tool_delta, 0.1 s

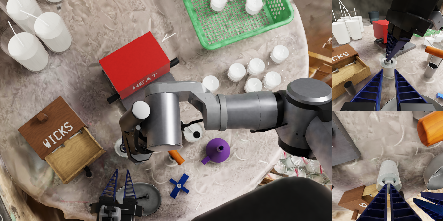R -103 976 106, -28 96 -7, 26 1 -97, 7. L -108 963 38, 7 19 98, 100 -1 -7, 24. Camera 1044, 0 98 20, 100 0 0

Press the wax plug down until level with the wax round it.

R509502507500502500499 L500500500500500500501
